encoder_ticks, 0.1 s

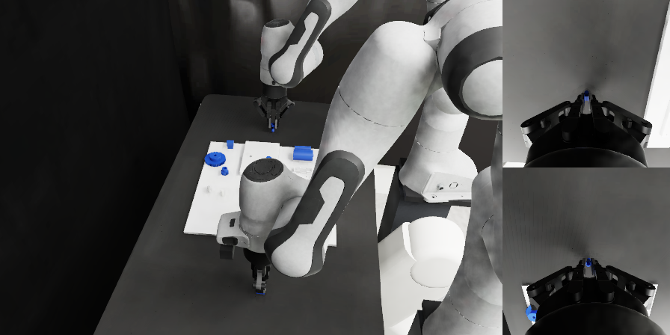R joints -14 18 -7 -139 5 157 18, 455 -427 44, 0 0 -100, -100 -4 0, 12. L joints 1 11 -8 -153 6 163 -59, 413 192 40, 0 0 -100, 4 -100 0, 9. Camera 345 798 880, 11 -76 -64, -99 -15 0
1886,2251,1973,462,2110,3837,2250,12,2063,2172,1955,312,2112,3908,1376,9

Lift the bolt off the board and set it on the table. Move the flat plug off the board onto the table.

1886,2252,1973,462,2110,3838,2250,0,2064,2167,1953,310,2109,3906,1378,0
